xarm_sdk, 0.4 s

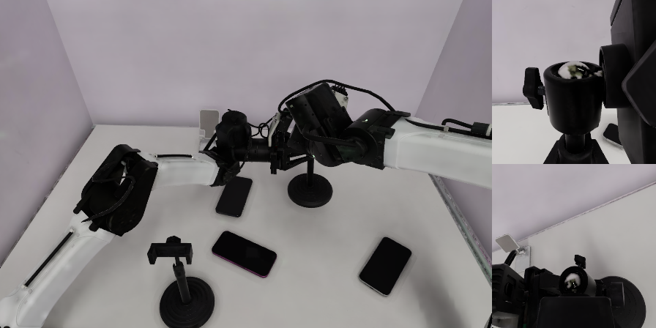R 386 -126 262, 86 -1 -52, -21 -92 -33, 35. L 414 -137 198, -10 -99 7, -99 10 1, 22. Camera -170 4 676, 75 1 -67, 2 -100 1
right.set_servo_cartesian([386.1, -125.7, 261.8, -147.6, -52.3, -39.8])
right.set_gripper_position(313)
left.set_servo_cartesian([414.1, -137.2, 197.8, 11.6, -85.9, 72.6])
left.set_gripper_position(194)

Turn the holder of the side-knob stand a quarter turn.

right.set_servo_cartesian([376.0, -139.2, 258.7, -193.5, -57.9, 1.5])
right.set_gripper_position(121)
left.set_servo_cartesian([409.1, -139.8, 195.3, 23.0, -86.4, 59.9])
left.set_gripper_position(0)
